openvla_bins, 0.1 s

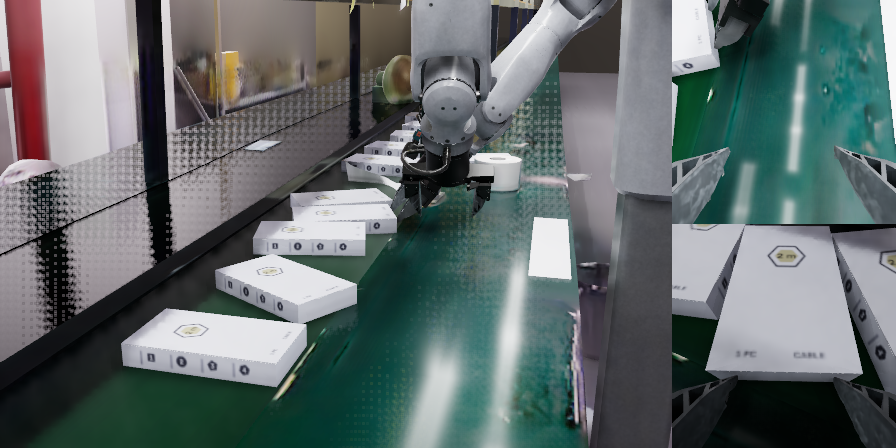R 118 -23 1426, -64 75 16, -9 -28 96, 72. L 182 -15 1217, 7 70 71, 99 4 -14, 83. Camera 397, 0 -96 -28

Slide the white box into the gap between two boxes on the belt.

127 128 128 128 128 128 223 128 128 128 128 128 128 255
